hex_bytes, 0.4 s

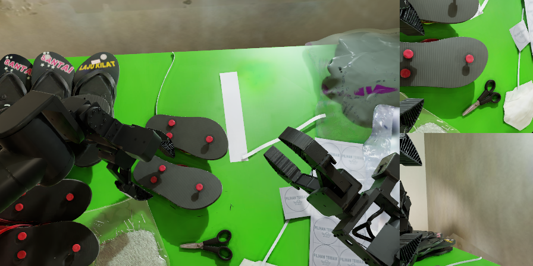R 126 604 183, -72 -3 69, -7 100 -2, 95. L -85 789 157, 49 83 -28, -45 -4 -89, 91. Camera 848, 0 95 31, 100 0 0

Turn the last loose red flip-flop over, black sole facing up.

80080080080080080019C8CB8095EC80A7FE805255
